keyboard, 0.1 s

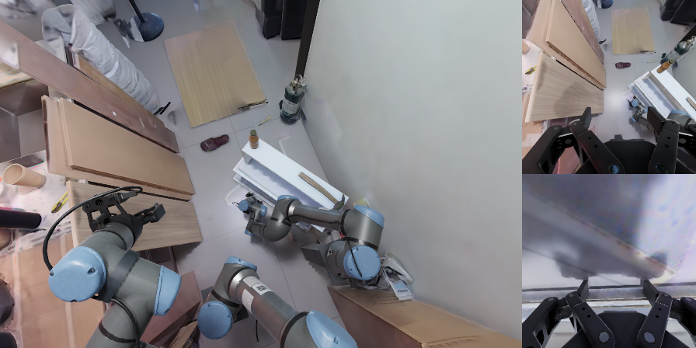R -36 1839 327, 29 90 33, -76 1 65, 87. L -341 662 80, -17 88 44, 95 2 33, 87. Camera 1847, 0 96 28, 100 0 0

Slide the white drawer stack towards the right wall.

R> d1 w2 x1
